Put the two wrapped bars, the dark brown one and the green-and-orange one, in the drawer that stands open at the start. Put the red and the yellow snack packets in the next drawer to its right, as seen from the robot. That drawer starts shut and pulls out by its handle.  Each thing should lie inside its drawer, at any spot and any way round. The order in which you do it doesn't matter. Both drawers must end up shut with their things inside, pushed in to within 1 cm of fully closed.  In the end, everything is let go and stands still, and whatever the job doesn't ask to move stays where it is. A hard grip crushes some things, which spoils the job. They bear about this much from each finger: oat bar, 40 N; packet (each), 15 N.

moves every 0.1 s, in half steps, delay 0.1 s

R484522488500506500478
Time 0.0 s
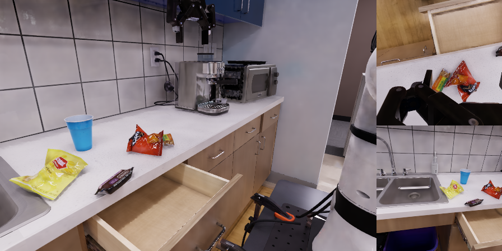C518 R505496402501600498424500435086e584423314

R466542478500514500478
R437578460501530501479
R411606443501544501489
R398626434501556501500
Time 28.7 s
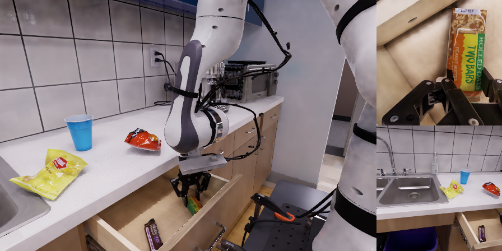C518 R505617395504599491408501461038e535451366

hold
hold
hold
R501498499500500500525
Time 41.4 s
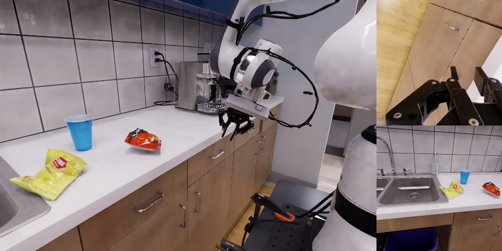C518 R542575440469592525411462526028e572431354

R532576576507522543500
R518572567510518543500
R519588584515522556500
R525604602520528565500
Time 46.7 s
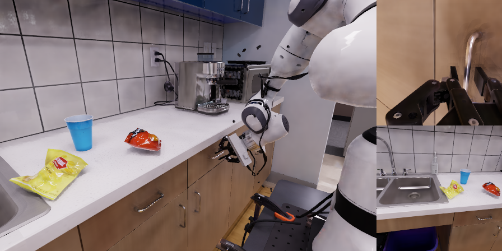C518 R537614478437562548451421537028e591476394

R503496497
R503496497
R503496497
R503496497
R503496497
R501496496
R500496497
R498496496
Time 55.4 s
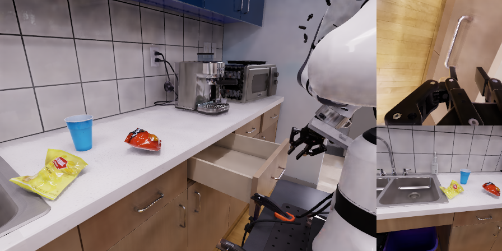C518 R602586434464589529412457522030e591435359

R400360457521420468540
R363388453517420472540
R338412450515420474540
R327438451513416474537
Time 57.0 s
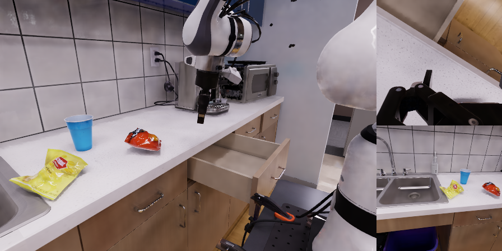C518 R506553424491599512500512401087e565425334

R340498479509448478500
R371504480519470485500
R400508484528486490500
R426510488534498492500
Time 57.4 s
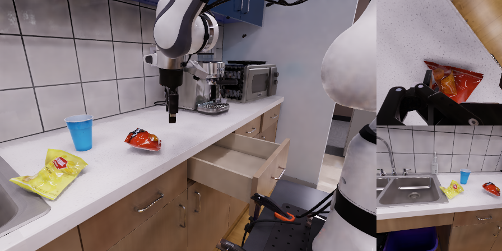C518 R482552420496598521522521405087e560427340

R434508490538502496500
R441506491537504498500
R446506492535504499500
R449506495534504501500
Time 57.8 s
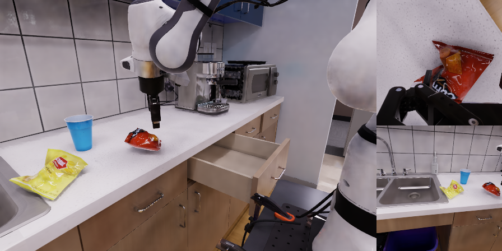C518 R471553416497592540522539411087e557428342

R453506496533506499500
R456506498530506497500
R460506500528506495500
R475504507520506496500
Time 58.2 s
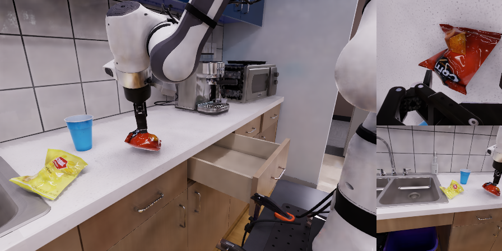C518 R463554413496585553521553417087e553430343

R491502513512504495500
R506500521507504495500
R511500523505504494500
R514500520505504494500
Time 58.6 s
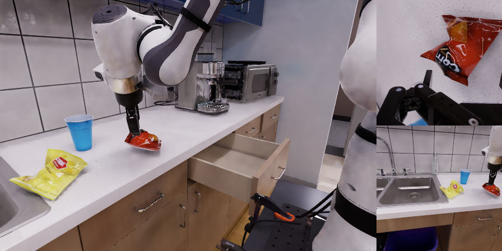C518 R460554413496583556519555419087e550431344

R514500518505502494500
R511500512
R507500507
R503500503
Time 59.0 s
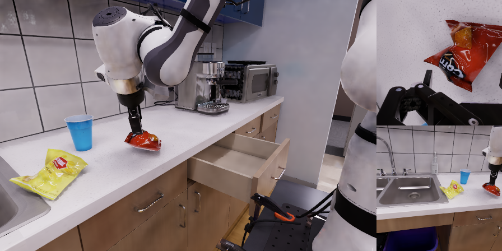C518 R462554415498582557520557420087e550431344

hold
hold
hold
hold
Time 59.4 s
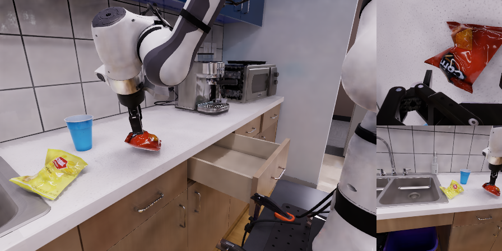C518 R462554415498582558520557420087e550431344

hold
R496500520486504501460
R488502540472506502460
R481502564449510503460
R474504581435510504460
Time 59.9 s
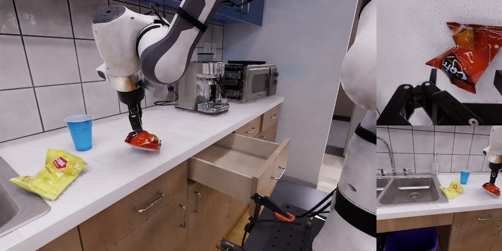C518 R461554418501587550516549415066e550433348

R467508588428510506460
R460512587425508506460
R456528568437504508460
R454540552451502510461
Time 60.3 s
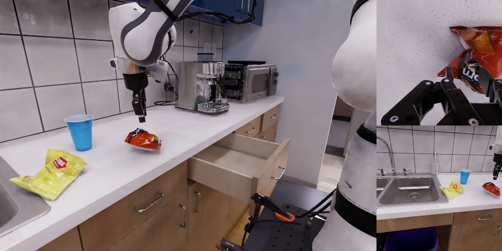C518 R461554432503598521508520402030e549439359

R460556534468498509470
R466564518478496507479
R471560517485496505489
R476554524490496505500
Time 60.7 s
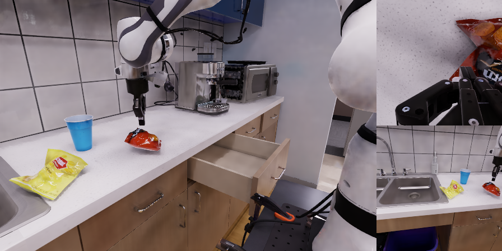C518 R458564437502600510506509401000e546448370

R480548535493496505500
R482548545496494504500
R484544542499494504500
R484544536499494504500
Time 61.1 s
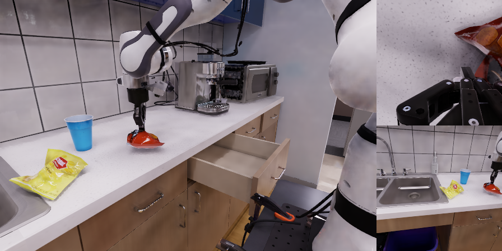C518 R457572441502600507505506400000e544455375

R482528527500494506500
R481512518500492506500
R482470511503492505500
R486436504503492505500
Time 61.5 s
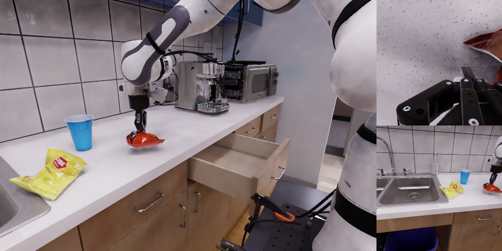C518 R457577443502600506505506400000e543458377

R492390488502494504500
R501356469500494503500
R517362438514488502540
R533382412530482502540
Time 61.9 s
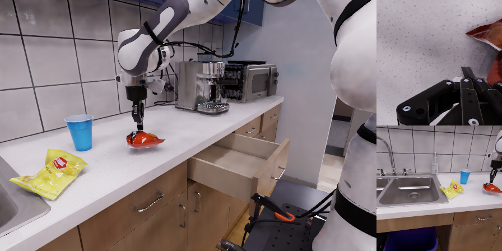C518 R454563443500599510506510401002e544452372

R552430386550476501540
R567466375567472500540
R576488372569474500540
R579496372562476502540
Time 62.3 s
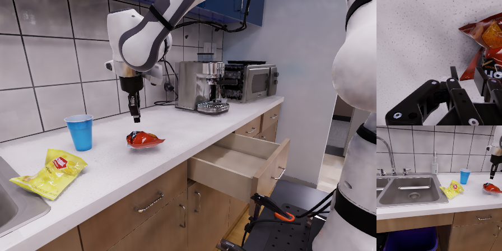C518 R456556430498592539520538410036e547439358

R571490392546482503540
R561486415531486504540
R545480446517492505533
R532482470509496505524
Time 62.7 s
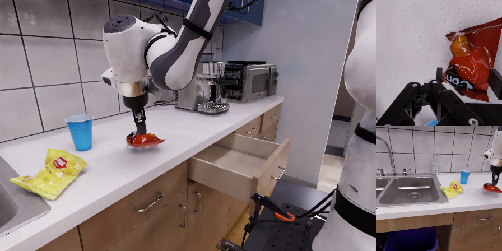C518 R463557418495582557527557422071e549432346

R520484483502498504516
R515488489499498504508
R511492488
R512492487
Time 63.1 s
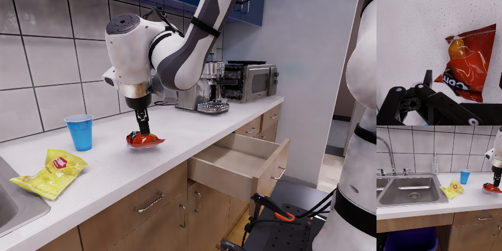C518 R465556417494581559527558423086e551430343

R511492488
R509492492
R507494495
hold
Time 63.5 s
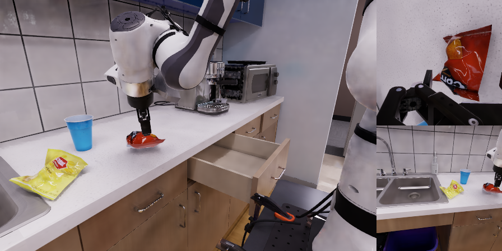C518 R466555415493581558527558423086e552430342

hold
R499504501
R497504503
R497504503
R496504502
R496504502
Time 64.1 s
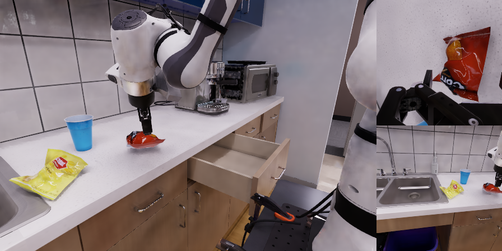C518 R467555415493581558527558423086e552429341

R494504500
R494504500
R494504500
R494504500
R494504500
R496502502
R496500502
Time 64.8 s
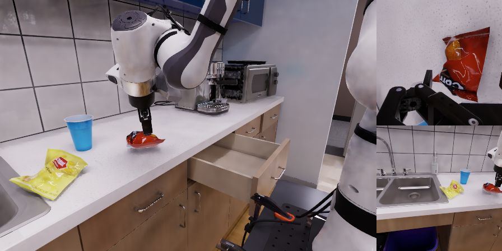C518 R467555415493581558527558423086e552429342

hold
hold
hold
hold
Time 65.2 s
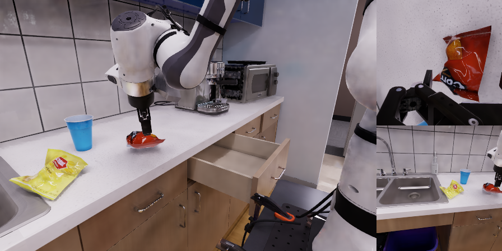C518 R466555416492581558527558423086e552430342

hold
R493510499510500509500
R487520499521500519500
R481538507521500519500
R478552513515500516500
R482558529510500509500
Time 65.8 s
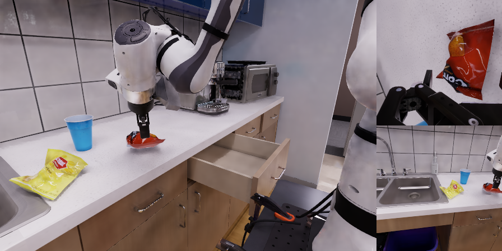C518 R464559415487576564521565427086e550431345

R482558545509500505500
R482558556507500501500
R481558561507500501500
R482554556507498501500
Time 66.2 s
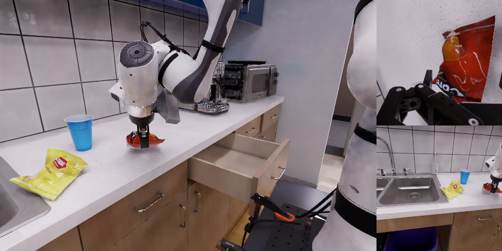C518 R463568421486575564519566427086e546436352

R482548551507498501500
R485532538507498501500
R489516525507498501500
R491502516508498499500
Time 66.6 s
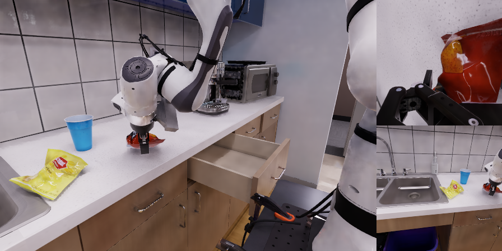C518 R461574426485575564519566427086e542441357

R495494512508498499500
R496492510508498499500
R498492509508498499500
R499494507506498500500
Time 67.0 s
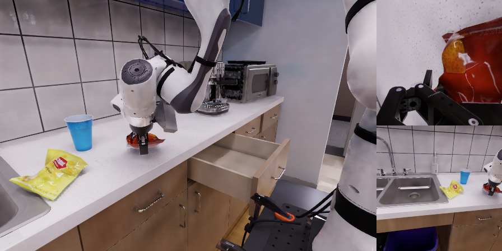C518 R460574427485574565519567428086e541441358

R500496506
R502498504
hold
hold
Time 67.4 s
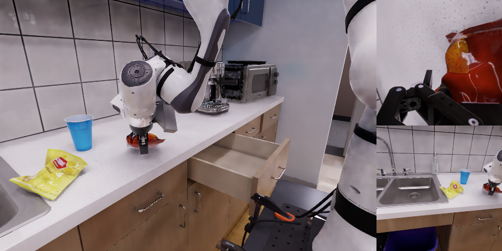C518 R460574427485573566520568429086e541441357

hold
hold
hold
R501498499500500500475
R501498499500500500475
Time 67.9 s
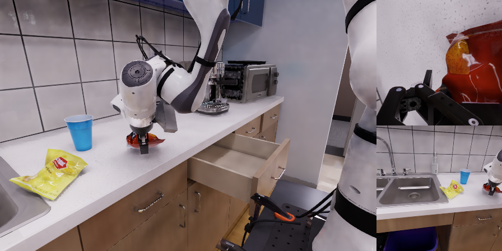C518 R460574427485573566520568429084e541441357

R501498499500500500477
R501498499500500500487
R501498499500500500495
hold
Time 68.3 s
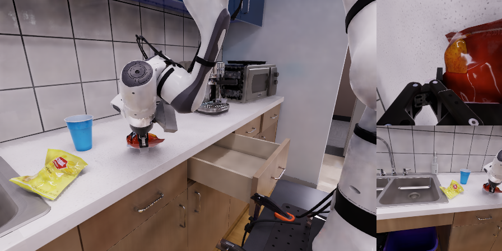C518 R460574427485573566520568429062e541441357

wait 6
R501496499
R501492499
R501488499500500500495
R503486497500500500495
R502476491499500499495
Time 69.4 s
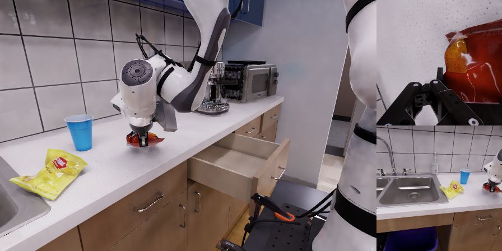C518 R460573428484573567519569430057e541441357

R505468486
R507450477
R509436468
R509438468
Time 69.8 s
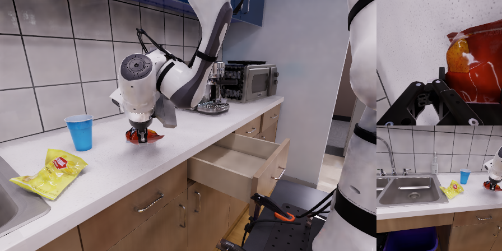C518 R460567427484572568518569430056e543438354

R511446470
R511468478
R510486482496498496500
R508498488496498496500
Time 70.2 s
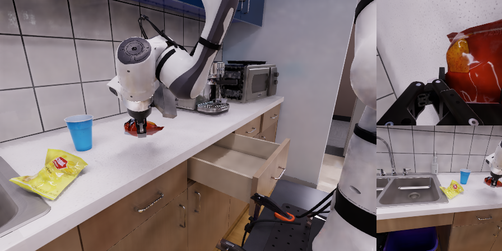C518 R461560424484571568518570431056e546434349

R504504490496498496500
R502506491496498496500
R501504493494498498500
R501504493494498498500
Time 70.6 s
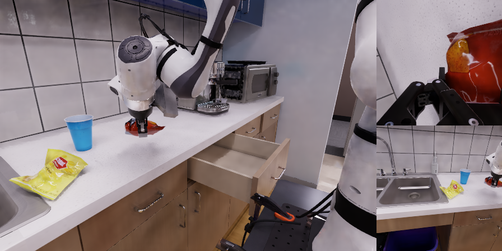C518 R461560424485572568519569430056e547434349

R501502496
hold
hold
hold
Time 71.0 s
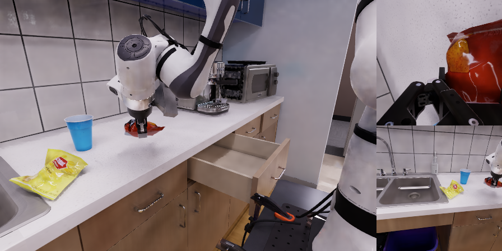C518 R461560423485573566520568429056e547434349

hold
hold
hold
hold
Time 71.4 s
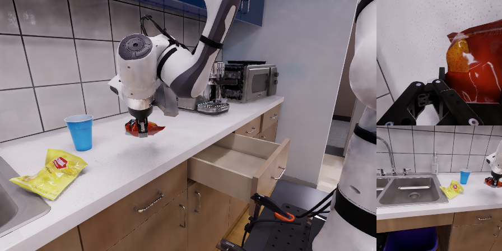C518 R462560423485573566520568429056e547434349

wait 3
R526496515494500498500
R554492529486500495500
R576488541476500494500
R589486547471502493500
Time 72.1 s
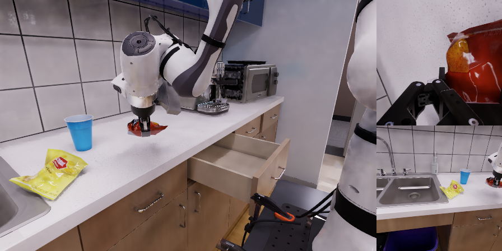C518 R466560425486578561521563425056e550433349

R592484547471502493500
R589486541471500493500
R586490536474498493500
R584494534478498494500
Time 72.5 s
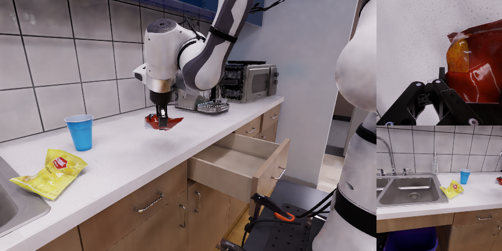C518 R480558433490587548521549416056e556431349

R584496532481498494500
R581498529481498494500
R605500542486498495500
R630500556488498495500
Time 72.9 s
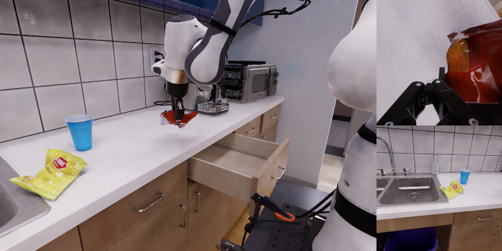C518 R493556440492591540522541411056e561429349

R652502570490500496500
R662504574491500498500
R661504575491500498500
R656506574489500498500
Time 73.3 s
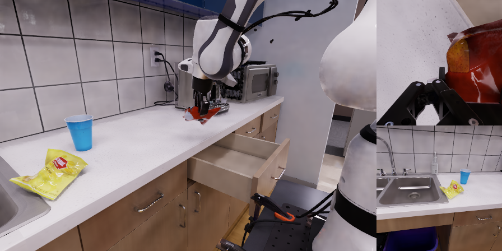C518 R518556453493593536521536409056e567429349

R651506574489500498500
R648508577487500497500
R644510582484500497500
R641514588484500497500
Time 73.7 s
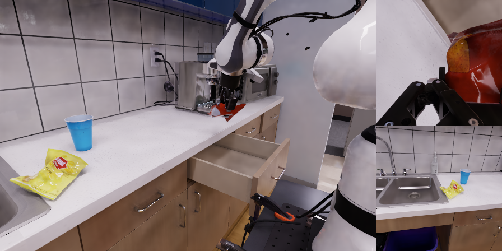C518 R545555463495594533520533408056e574429352

R639528591484498500500
R638542595484498500500
R608596580490498502500
R576642568497498503500
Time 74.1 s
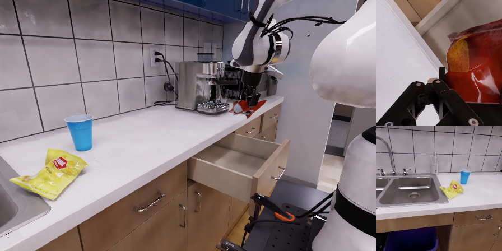C518 R568556474497596529521529407056e580434359

R534686546503498505500
R505710534509498505500
R492712525510496504500
R489704522511496502500
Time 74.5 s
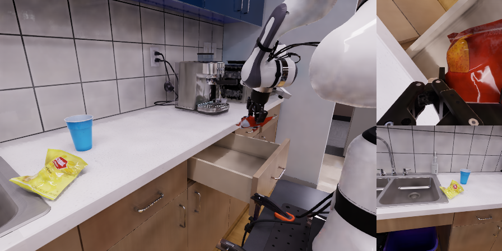C518 R574580478494594533519534408056e585444373

R487672521508498499500
R489644522
R490612523
R489590522
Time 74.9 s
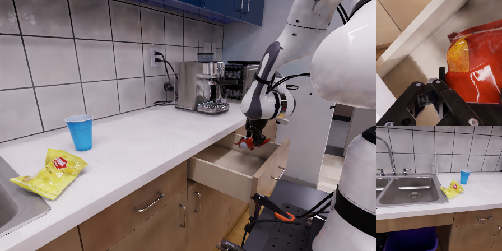C518 R573601478493593537520537409056e585457385

R491564519
R492544515
R492532512
R492526512
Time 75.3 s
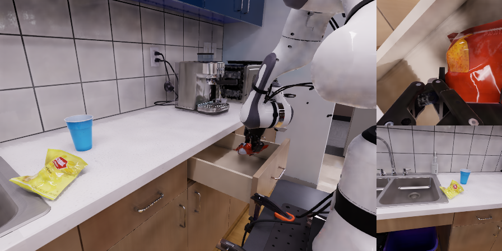C518 R573606479493593537520538410056e584462388

R492524509
R492526506
R492526503
R495520503
